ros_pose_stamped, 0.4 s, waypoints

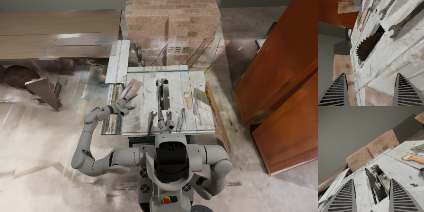R 437 -4 123, 98 -5 -19, -15 -84 -52, 88. L 532 236 121, 58 -63 -52, -45 28 -85, 119. Camera -173 48 1292, 49 0 -87, -3 -100 -1
right_pose: {position: {x: 0.4368, y: -0.0039, z: 0.1232}, orientation: {x: -0.737, y: 0.233, z: -0.614, w: 0.161}}
right_gripper: {position: 0.0877}
left_pose: {position: {x: 0.5316, y: 0.2361, z: 0.1213}, orientation: {x: -0.376, y: 0.785, z: -0.470, w: 0.147}}
left_gripper: {position: 0.1191}

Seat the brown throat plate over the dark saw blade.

right_pose: {position: {x: 0.4381, y: 0.0049, z: 0.1325}, orientation: {x: -0.794, y: 0.135, z: -0.589, w: 0.068}}
right_gripper: {position: 0.1023}
left_pose: {position: {x: 0.5652, y: 0.2467, z: 0.1216}, orientation: {x: -0.257, y: 0.859, z: -0.405, w: 0.180}}
